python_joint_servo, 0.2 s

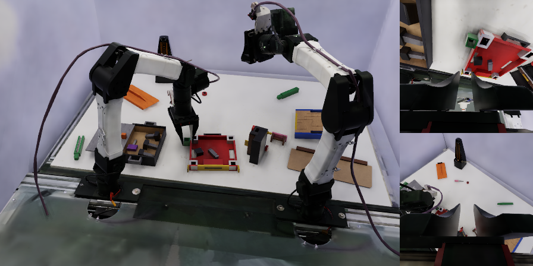R joints 26 81 81 -22 -13 -7, 376 -84 310, 71 60 -38, 65 -76 2, 34. L joints -38 99 71 -62 2 -63, 206 97 71, -1 -1 -100, 41 -91 0, 29. Camera -714 -79 863, 77 11 -63, 14 -99 0
right.servo_j([0.456, 1.421, 1.415, -0.388, -0.234, -0.115])
right.gripper.move(0.034)
left.servo_j([-0.671, 1.731, 1.244, -1.081, 0.027, -1.095])
left.gripper.move(0.029)

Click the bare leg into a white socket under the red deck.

right.servo_j([0.456, 1.411, 1.439, -0.419, -0.225, -0.088])
right.gripper.move(0.035)
left.servo_j([-0.709, 1.852, 1.384, -1.103, 0.089, -1.237])
left.gripper.move(0.028)
